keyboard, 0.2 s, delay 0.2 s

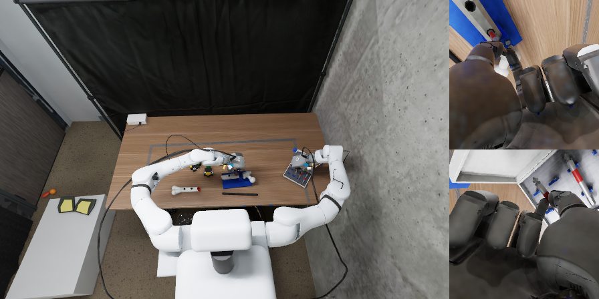R 449 1324 705, 30 93 21, 83 -14 -54, 4, tips -55 -157 226, -54 -168 228, -30 -144 134, -9 -147 131, 10 -154 123. L 58 1259 660, -11 97 23, 89 0 46, 5, tips -55 161 218, -55 175 221, -30 153 127, -9 155 123, 10 161 115. Camera 1392, -1 84 54, 100 1 0

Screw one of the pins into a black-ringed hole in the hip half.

R> x3 L> q8 x5
